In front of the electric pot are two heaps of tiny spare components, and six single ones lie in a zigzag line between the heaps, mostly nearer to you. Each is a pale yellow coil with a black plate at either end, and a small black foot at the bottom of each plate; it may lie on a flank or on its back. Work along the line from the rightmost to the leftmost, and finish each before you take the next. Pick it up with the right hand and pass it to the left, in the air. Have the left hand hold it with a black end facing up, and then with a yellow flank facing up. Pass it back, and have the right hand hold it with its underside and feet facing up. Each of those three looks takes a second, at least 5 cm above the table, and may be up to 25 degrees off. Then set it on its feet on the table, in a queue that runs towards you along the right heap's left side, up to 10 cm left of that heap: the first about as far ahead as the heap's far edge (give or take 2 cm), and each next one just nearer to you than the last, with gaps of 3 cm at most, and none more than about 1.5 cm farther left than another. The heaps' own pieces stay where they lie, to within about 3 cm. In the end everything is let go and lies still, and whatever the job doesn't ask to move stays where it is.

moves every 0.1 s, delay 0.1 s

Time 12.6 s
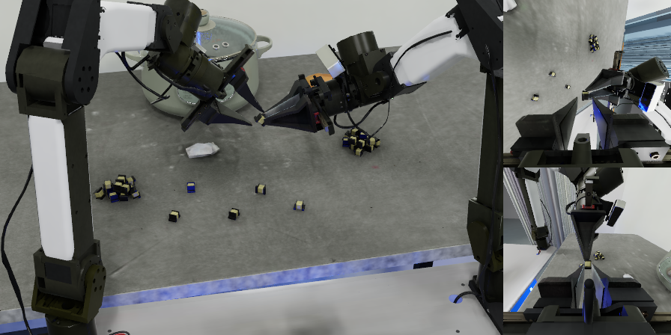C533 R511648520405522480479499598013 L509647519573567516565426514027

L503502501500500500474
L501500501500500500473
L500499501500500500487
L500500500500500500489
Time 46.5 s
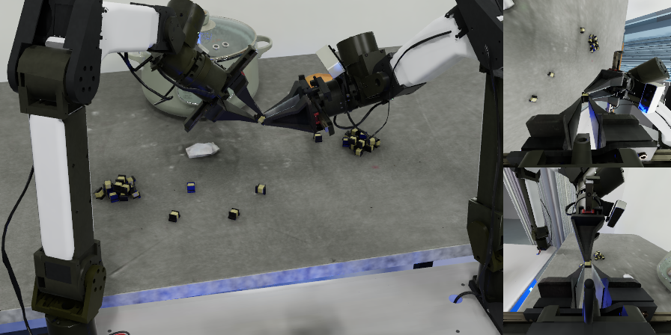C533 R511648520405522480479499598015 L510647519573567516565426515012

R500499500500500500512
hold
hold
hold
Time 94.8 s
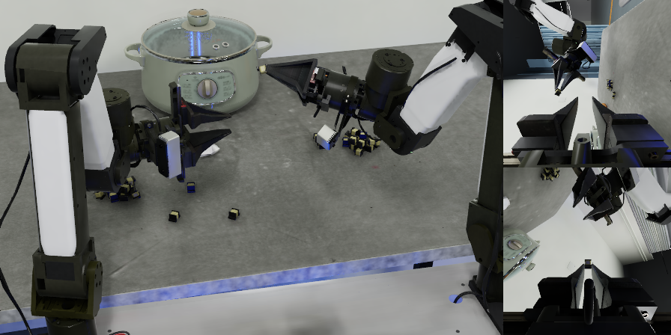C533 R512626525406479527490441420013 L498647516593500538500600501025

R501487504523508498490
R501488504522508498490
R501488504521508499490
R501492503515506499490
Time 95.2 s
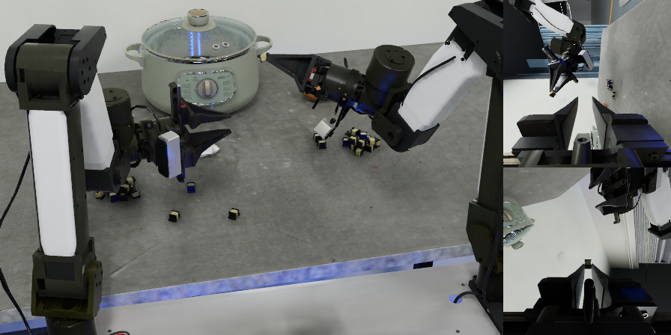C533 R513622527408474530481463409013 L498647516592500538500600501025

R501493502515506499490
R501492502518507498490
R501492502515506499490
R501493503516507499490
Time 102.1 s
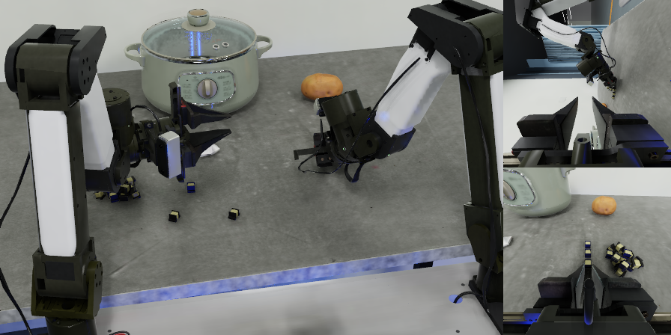C533 R542684556483556581598500521013 L498647516593500538500600501025

hold
R501501500500500501516 L499499499493500498500
R501501500500500501516 L499497499485501497500
R501497498500500501511 L498497499480501497500
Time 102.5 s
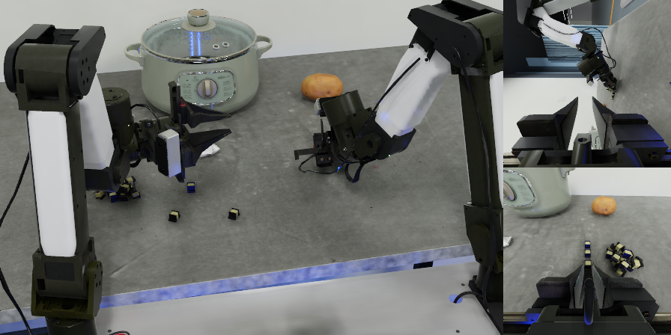C533 R542685556482556581598500521026 L498646515593501538502600493025

R501493495 L497497499479500497500
R501484492 L496498499478500497500
R502479490 L496497499479500497500
R501481490496495494500 L497497499479500497500
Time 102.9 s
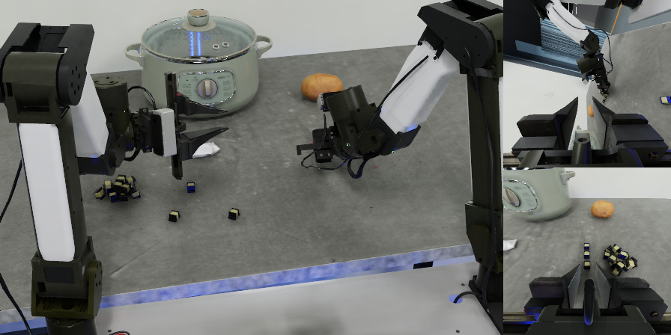C533 R542679554481555582598502521027 L497644515593508537505595468025

R501486491493490488500 L497497498479499497500
R495488488491485485500 L497496498478499497500
R492488485491484485500 L497496498478499497500
R489490482491484485500 L497497498479499497500
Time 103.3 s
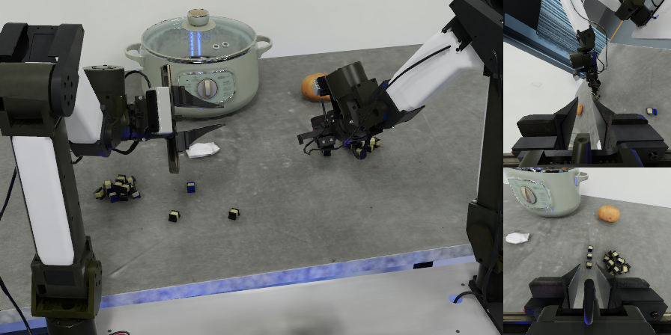C533 R541672550479564573593490536027 L495642515592514536509583444025

R486492480491483485500 L497497498479498497500
R485493480492482486500 L497496498479498497500
R485494481492482487500 L497495499480497497500
R485495481492482488500 L497496499480497497500
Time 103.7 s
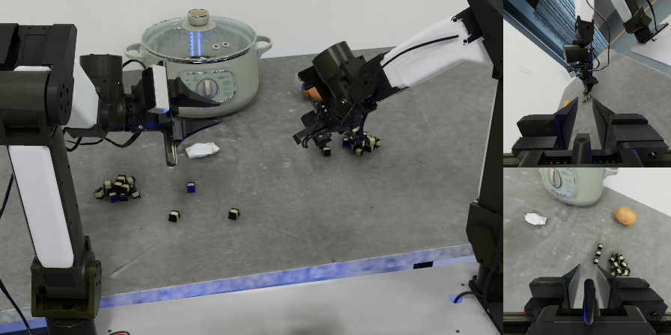C533 R535669544477575562580479556027 L494641514592520534513565425025

R485496481492482489500 L497495499480497497500
R485498481493481489500 L496495499480496498500
R485498482493481490500 L497496499480496498500
R484499483493480491500 L497496499480495498500
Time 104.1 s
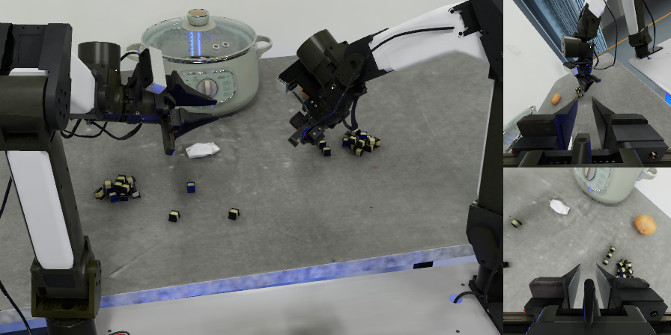C533 R529667537474584548559475577027 L493639514591527532519540410025

R485499483493480491500 L497496499480495498500
R485500482493479492500 L496496500480495498500
R485500482493479493500 L496496500480495498500
R485500483493479494500 L497496500481494499500
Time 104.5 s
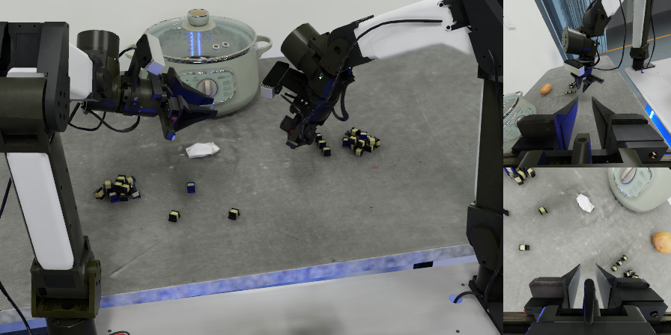C533 R523667533472589535539477589027 L492638513590531530525519405025

R486500483493479494500 L497497500481494499500
R486501483493479495500 L497497500481494499500
R486501483492478495500 L497496500481494499500
R487502483492478496500 L497497500481493499500
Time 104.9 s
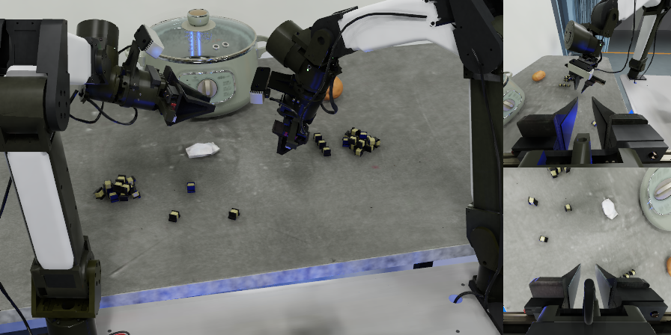C533 R518667528471594521513483598027 L491637513588538528532494406025

R488502483493478497500 L497497500481493499500
R488502483493478498500 L497497500481492499500
R488502483492477499500 L497497500482492499500
R488502483492477500500 L497496501482492499500
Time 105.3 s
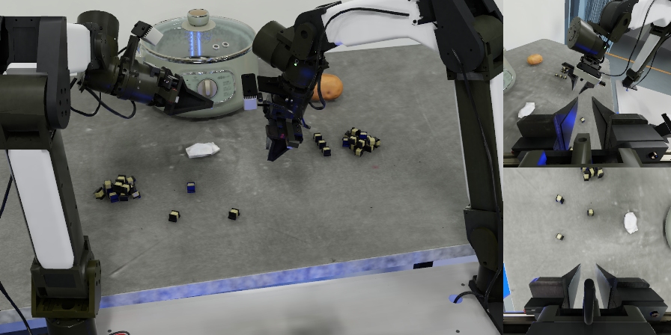C533 R512668523471596503483491598027 L490636512586544526542468415025

R489503483492477500500 L497496501482492499500
R489503484492478501500 L497497500482492500500
R490503484492478502500 L498497500482492500500
R491503484492478502500 L498497501483491500500
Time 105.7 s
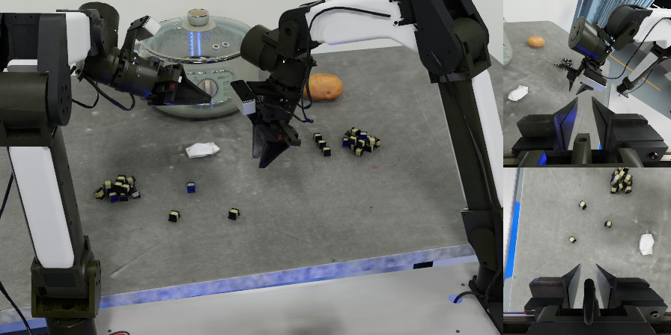C533 R508670520471595488457498590027 L489635512584549524550449430025

R492503484492478503500 L498497501483491500500
R492504484492478504500 L498497501483491500500
R493504485491478505500 L498497500483491500500
R493504486491478505500 L498497500483490500500
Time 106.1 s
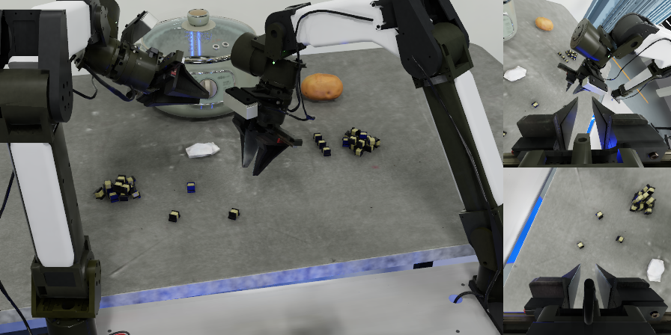C533 R505672517471593476437501578027 L488634512581554522556436448025

R494504485491478505500 L498497500483490501500
R496504485491479506500 L498498501484490501500
R497504486490479507500 L499498501484490501500
R497504488490479508500 L499498501484490501500
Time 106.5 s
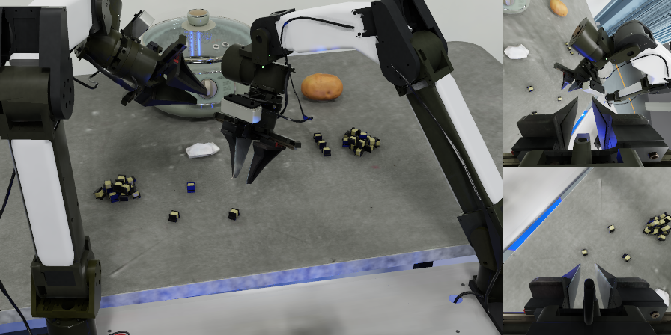C533 R502674514473588461418501558027 L487633512578559520562427472025

R499504488490481508500 L498497501485490501500
R500501489493487505500 L499498501490493501500
R500501491495494502500 L499498501491493501500
R500502491496498500500 L499498501489492501500
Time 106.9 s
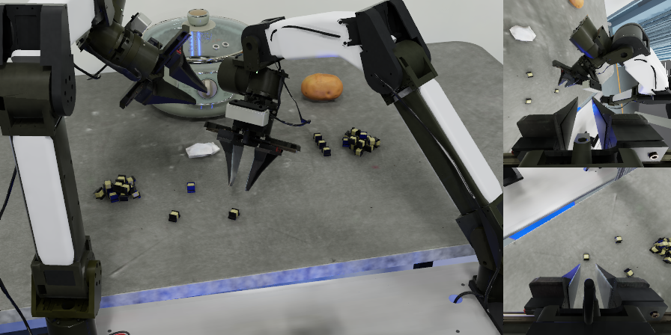C533 R501676512475584452410498543027 L487633511576563517564424492025

R500503492496500500500 L499498502491493501500
R500504493496500500500 L499499502490492501500
R499504493497500500500 L498499502488491502500
R500503493497500499500 L499499501492494501500
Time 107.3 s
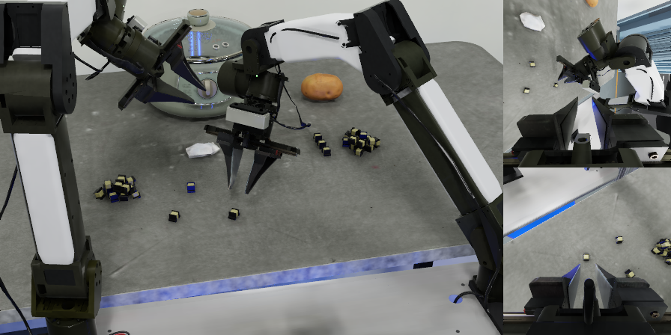C533 R501678512474584451410497543027 L487632511574566516565425512025

R501501493497500499500 L499499501497497501500
R501499494496500499500 L500499502
R501499494496500499500 L500499502
R502499494497500499500 L500499502
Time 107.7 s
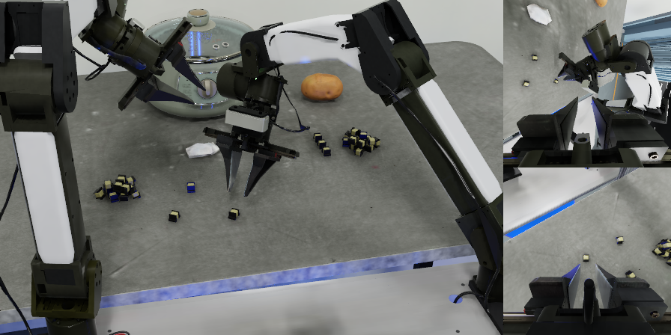C533 R500679512475584451410497543027 L486633511573567515564425517025

R502498494497501499500 L499499502
R501498495 L500498502
R500498497 L500498502
R500498498
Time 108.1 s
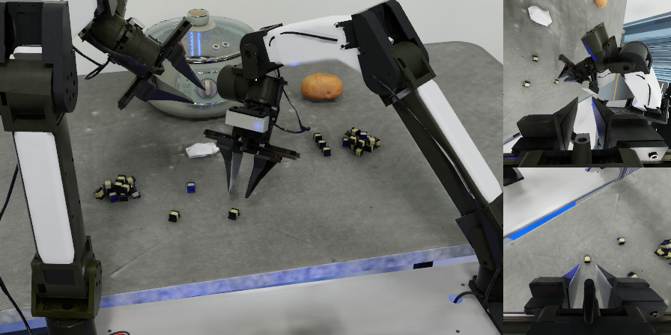C533 R501679510475583449410499543027 L486632512573567516565426516025

hold
hold
hold
hold
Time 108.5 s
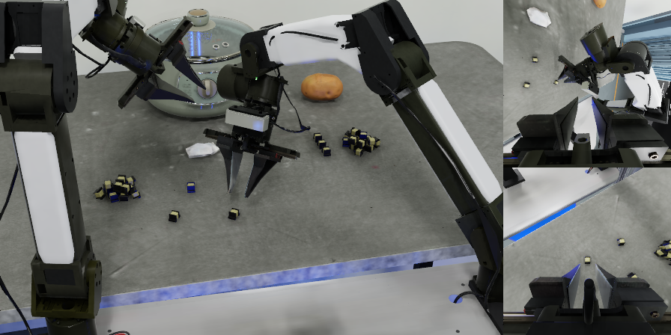C533 R501678510475582449410499543027 L487632512573567516565426515025

hold
R499505498500499500500
R498510497500498500500
R498508498
R498509498
R498509499500498500500
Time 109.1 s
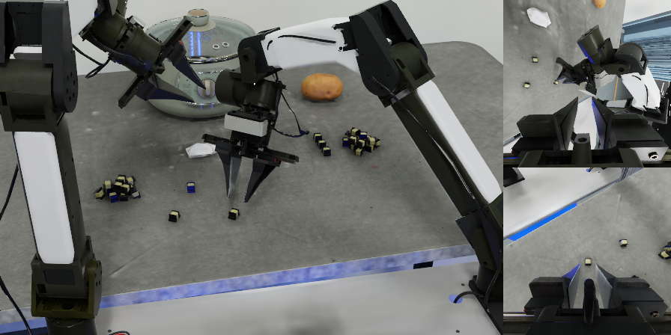C533 R500681509476582449409500542027 L487632512573567516565426515025

R498510498
R499508499
R498508499
R498509499
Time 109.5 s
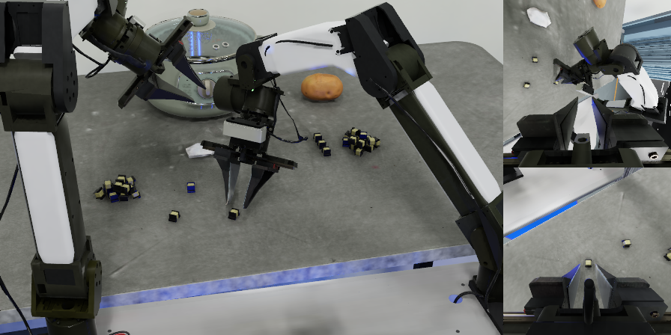C533 R500683508476582448409500541027 L487632512573567516565426515025

R498508499
R499505499500499501473
R500503500500499501473
R500503501500500500488
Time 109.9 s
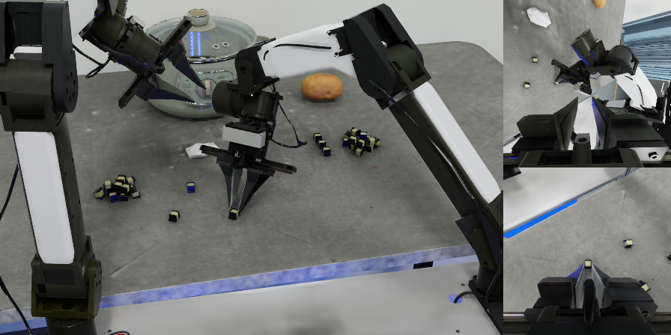C533 R500685507476582448409499541012 L487632512573567516565426515025

R500503501501500500489
R500502501501500500489
R500502501501500500489
R500502501
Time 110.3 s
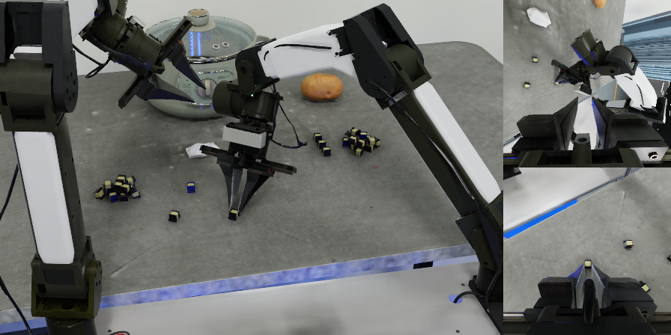C533 R500685507476582448409499541012 L487632512573567516565426515025

R500502501
R500502501
R500502501
R500502501
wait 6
R500492501
R501483501
R500476501498506504490
R501471498495513508490
R500465500493517511490
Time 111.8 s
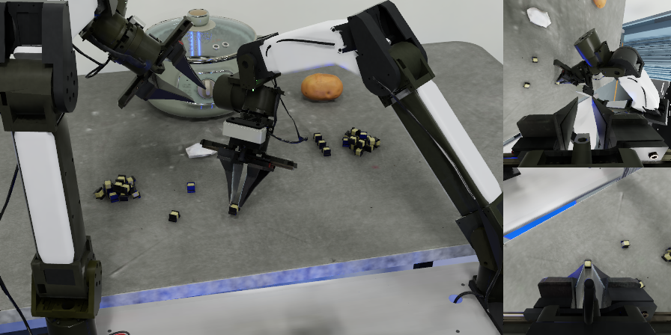C533 R500680508471582450411496546012 L487632512573567516565426515025

R500463503492518512490
R502463505492517512490 L506504502
R504464505491517512490 L513508504
R506466507491516513490 L519512507
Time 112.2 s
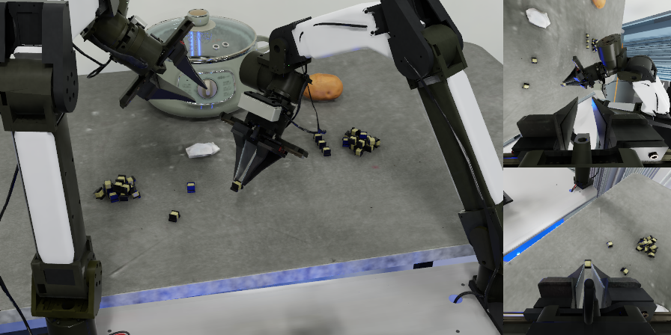C533 R502669510451574454424490565012 L489633512573567516565426514025

R507468508491516513490 L520513509
R507471509490516513490 L520512509
R507472509490515514490 L520512509
R507473509490514514490 L519512509
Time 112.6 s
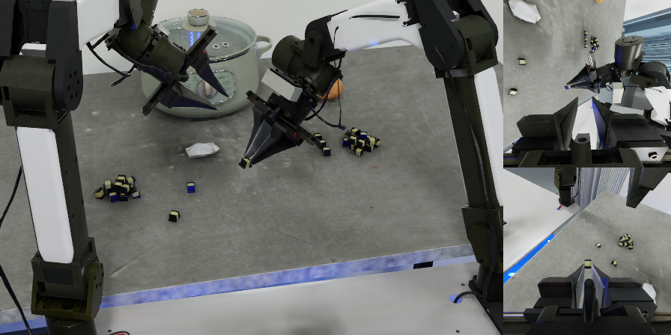C533 R506662514432561460441488580012 L497638515573567515565426514025

R507473509490514514490 L517512509
R503479505493509510490 L510507505
R502480504493508511490 L508506504
R504480503492509511490 L509507505
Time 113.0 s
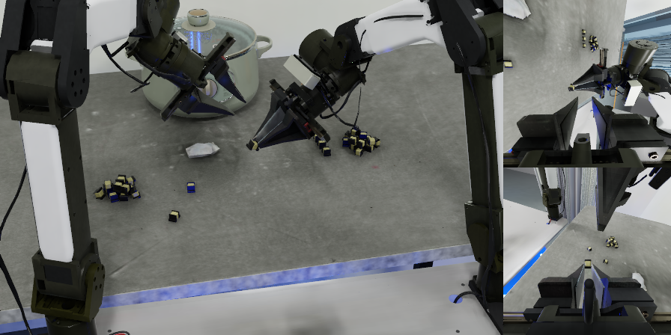C533 R509657517419548467457490590012 L503641517573567516565426514025

R503481504493507510490 L508507504
R502481504494507510490 L507506503
R502483502494506510490 L506506503
R502481503494506511490 L506507503
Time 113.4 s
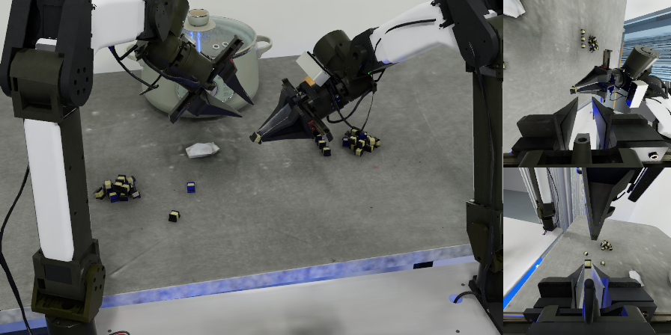C533 R510654518412538472468493594012 L506643518573567516565426514025

R501483502495504509490 L504505502
R502483502495505509490 L504505501
R502483502494506510490 L504506501
R502482502494506511490 L504507502
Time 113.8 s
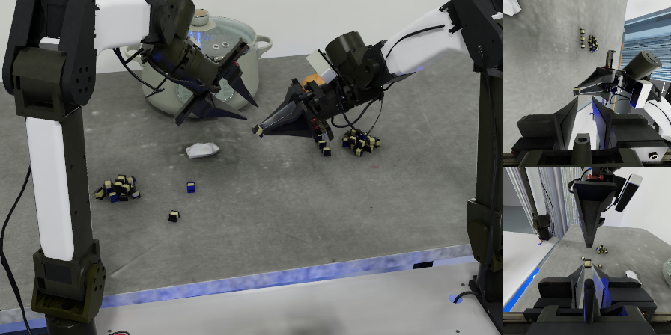C533 R511652519406528478477498597013 L507644519573567516565426514025

R501484501496503508490 L503505502
R500486500499501505490 L501503501
R501490499
R501492498
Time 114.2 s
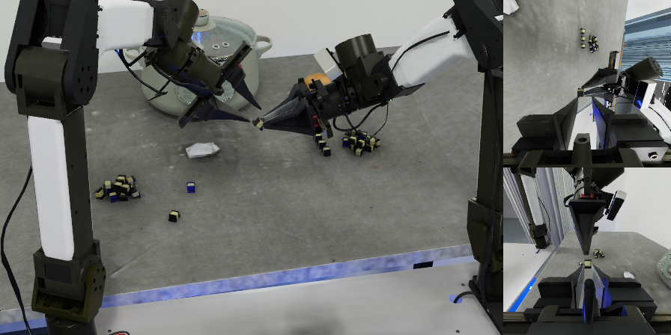C533 R511650520405524481480499598013 L508645519573567516565426514025

R501492498
R501492499
R501494499
R500497499
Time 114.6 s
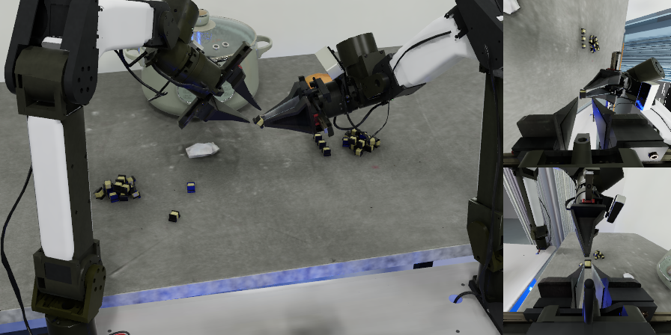C533 R511649520405522480479499598013 L508645519572567516565426515025

R500497500
hold
hold
hold
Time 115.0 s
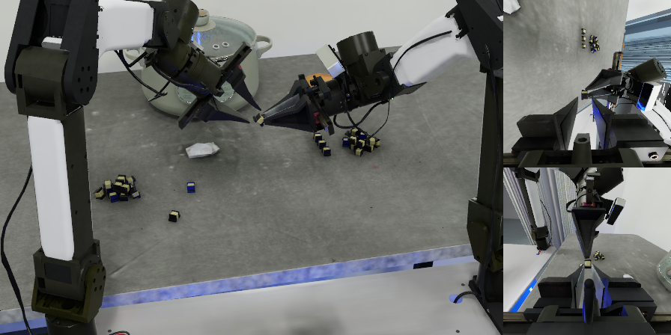C533 R511648520405522480479499598013 L508645519572567516565426515025

hold
L502502500
L504504501501501500500
L503504501
L503504501
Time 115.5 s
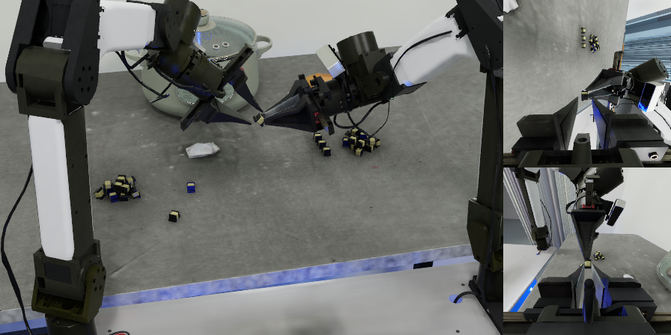C533 R511648520405522480479499598013 L509647519572567516566426515025

L504504501
L503502501500500500475
L501501501500500500475
L500500500500500500488
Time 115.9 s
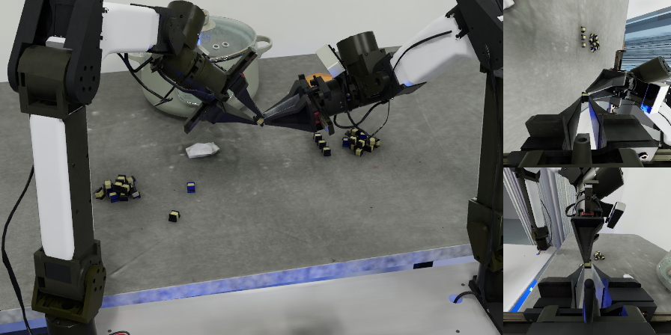C533 R511648520405522480479499598013 L510648519572567516566426514012

L500500500500500500489
L500500500500500500489
L500500500500500500489
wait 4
R500500500500500500516
R500500500500500500516
R500500500500499500512
hold
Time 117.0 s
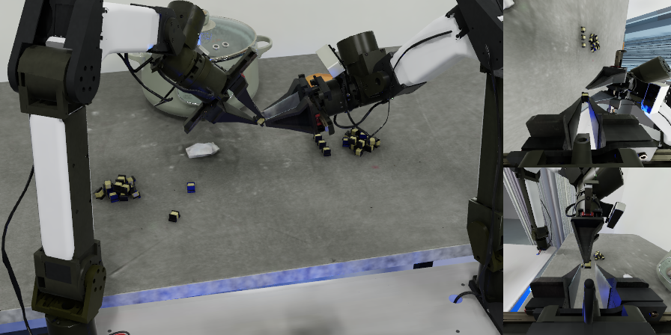C533 R511647520405522480479498598027 L510648519572567516566426514012

hold
R500502500
hold
R504500500
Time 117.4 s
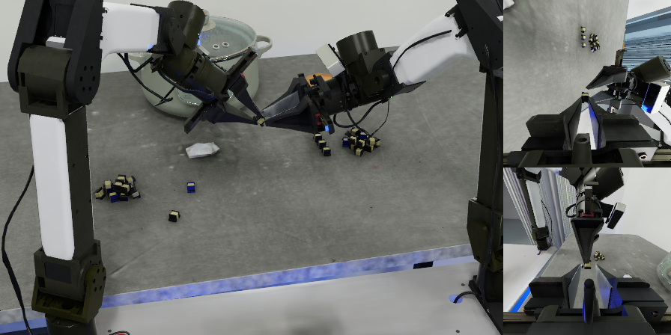C533 R511648520405522479478499598027 L510648519572567516566426514012

R508499501
R515496503 L498502500499500506490
R519495504 L496504499497500513490
R515496503508500503500 L493506498496500517490
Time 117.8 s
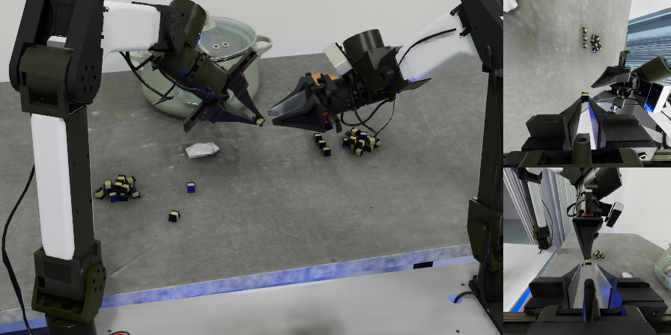C533 R517647521405522480479498598027 L509648520566574515572433516012

R508498500515501506500 L491508496495500518490
R506498499520501507500 L491508496495500519490
R506496502523502507500 L491507496495500519490
R507497502523503506500 L492507496495500518490
